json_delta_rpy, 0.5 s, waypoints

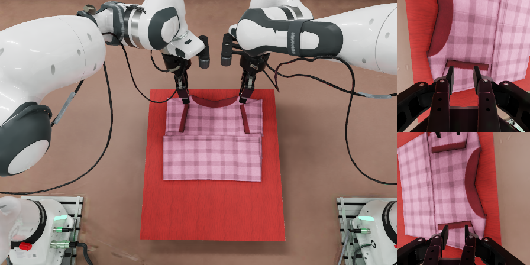R 372 -99 155, -41 14 -90, 90 -10 -42, 31. L 373 80 152, -42 -13 -90, -90 -4 43, 31. Camera -48 24 1033, 32 2 -95, 0 -100 -2

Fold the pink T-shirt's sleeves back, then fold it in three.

{"right": {"position": {"x": 24.8, "y": -7.4, "z": -16.8}, "rotation": {"roll": 4.9, "pitch": -25.7, "yaw": -7.6}}, "left": {"position": {"x": 24.6, "y": -1.2, "z": -14.8}, "rotation": {"roll": -5.6, "pitch": -25.7, "yaw": 8.4}}}
